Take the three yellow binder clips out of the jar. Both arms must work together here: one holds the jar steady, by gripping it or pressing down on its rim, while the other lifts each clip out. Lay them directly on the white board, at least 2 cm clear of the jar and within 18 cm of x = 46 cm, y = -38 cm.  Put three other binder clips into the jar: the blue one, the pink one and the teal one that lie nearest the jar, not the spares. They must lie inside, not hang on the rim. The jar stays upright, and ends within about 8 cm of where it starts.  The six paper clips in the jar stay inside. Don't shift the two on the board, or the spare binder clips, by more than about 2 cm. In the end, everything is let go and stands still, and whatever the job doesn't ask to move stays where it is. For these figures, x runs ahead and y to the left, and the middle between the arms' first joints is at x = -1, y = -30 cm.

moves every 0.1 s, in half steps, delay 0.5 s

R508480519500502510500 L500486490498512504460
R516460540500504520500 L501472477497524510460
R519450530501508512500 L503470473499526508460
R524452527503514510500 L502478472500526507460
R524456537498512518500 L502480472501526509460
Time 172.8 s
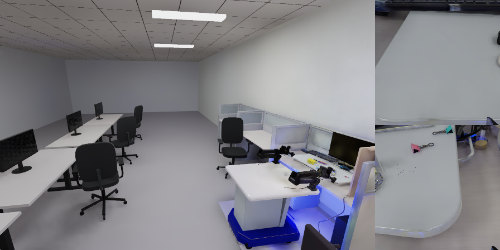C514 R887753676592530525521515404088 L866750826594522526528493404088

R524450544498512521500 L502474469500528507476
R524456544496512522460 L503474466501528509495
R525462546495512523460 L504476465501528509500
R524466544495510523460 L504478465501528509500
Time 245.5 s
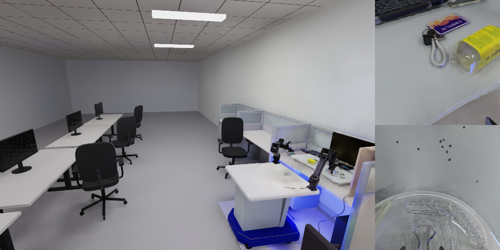C514 R918764716509599488428498431020 L865735821592530475474500403087

R492440506
R494412502496500495500
R496404498493502493500
R525434480488502487505
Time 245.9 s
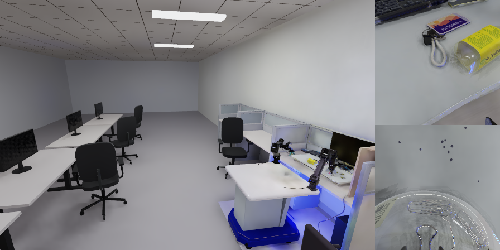C514 R918764716509599488428498431020 L865735821592530475474500403087

R548468461483504483505
R552486463483504483500
R559492462484502482500
R565498461484500482500
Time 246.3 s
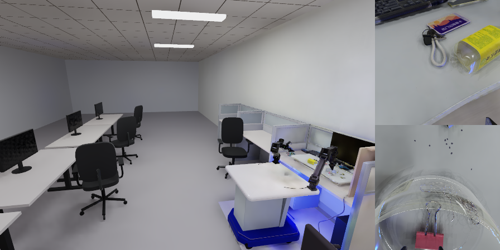C514 R919748718513598488428501431020 L865735821592530475474500403087

R568502464485500479500
R569500463485500479500
R572498463485500479500
R567500467486500481500
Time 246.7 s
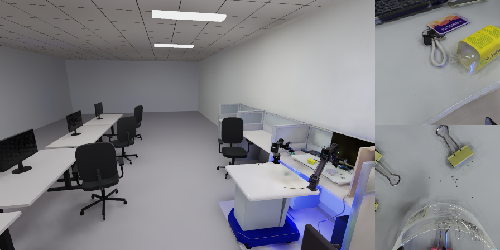C514 R928744712523595480426503432024 L865735821592530475474500403087

R545498477489500485500
R537496483491500487500
R537494483491500487500
R536496482491500487500
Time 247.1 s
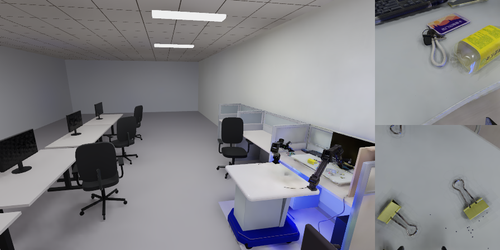C514 R940745706533590472427506432024 L865735821592530475474500403087

R530496483492500489500
R526496484493500490500
R523498488493500493500
R520498490493500493500
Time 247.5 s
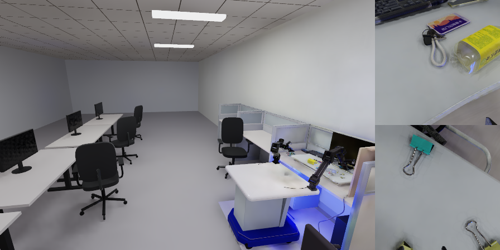C514 R948746702539586468427507432024 L865735821592530475474500403087

R519498489494500495500
R519494489494500492500
R518496487495500494500
R511494492496500495500
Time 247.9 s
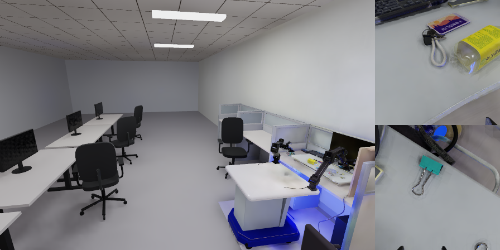C514 R952746700543583466428509431024 L865735821592530475474500403087

R506492495496500495500
R506492498
R505492496
R506492495
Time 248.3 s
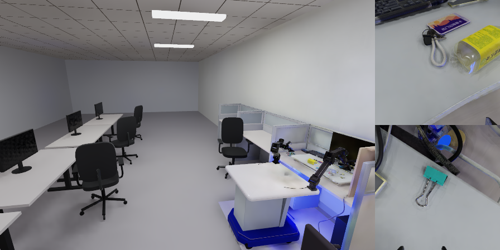C514 R955747699544582464428508431024 L865735821592530475474500403087

R504494495
R504494495
R505494496
R505490496
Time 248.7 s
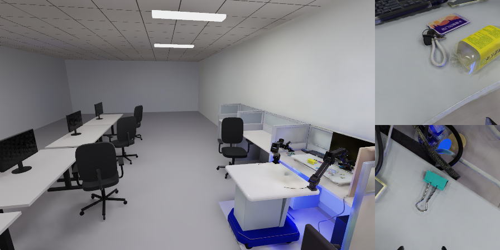C514 R955747698545582464428509431024 L865735821592530475474500403087

R505490496
R504492495
R504494495
R502494496
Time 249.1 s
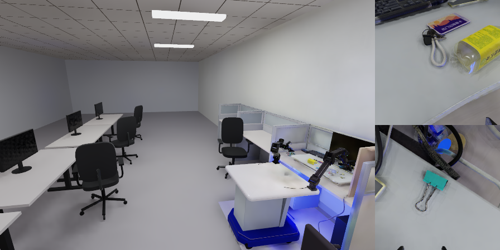C514 R955747698545582464428508431024 L865735821592530475474500403087

R503492498
R505492496
R504492495
R504494495
R504494495
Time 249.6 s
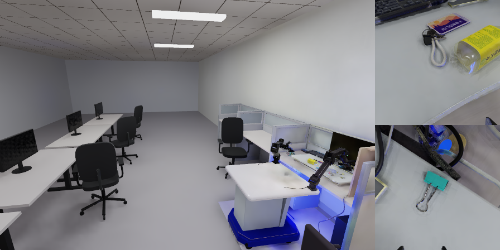C514 R955747698545582464429508431024 L865735821592530475474500403087

R505492496
R505492496
R504492495
R504494495
R502494496
R502494496
R504494495
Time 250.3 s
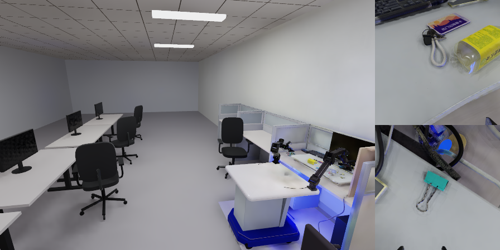C514 R955747698545582464429509431024 L865735821592530475474500403087

R505490496
R505490496
R505490496
R505490496
R505490496
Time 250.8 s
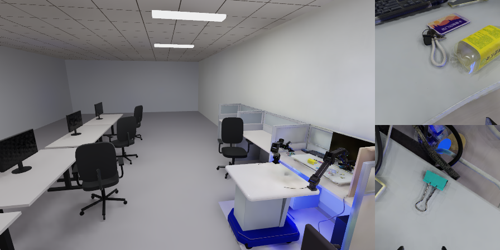C514 R955748698544582464429508431024 L865735821592530475474500403087

R504492495
R504494495
R504494495
R505492496
R503492498
R518514487
R532536477496502501500
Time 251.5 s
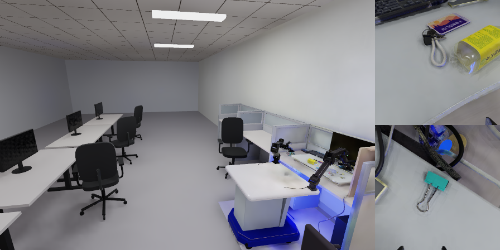C514 R955747698545582464429508431024 L865735821592530475474500403087

R545548473496500501500
R540548474495500504500
R529532486
R520526490498498501500
R518522497
R516520498498498501500
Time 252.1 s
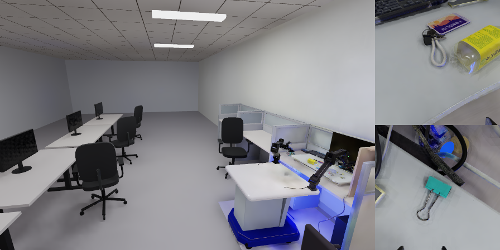C514 R959754695543582462428506431024 L865735821592530475474500403087

R512518499
R503518498498500504500
R503512498
R502510499
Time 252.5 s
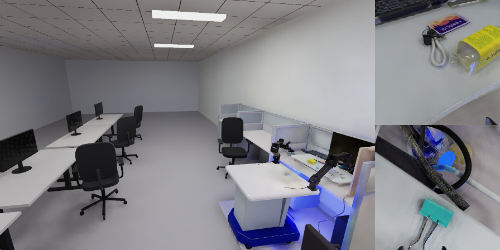C514 R963760692542582461428504430024 L865735821592530475474500403087

R502512499498500501500
R506508501
R504508499
R503506500
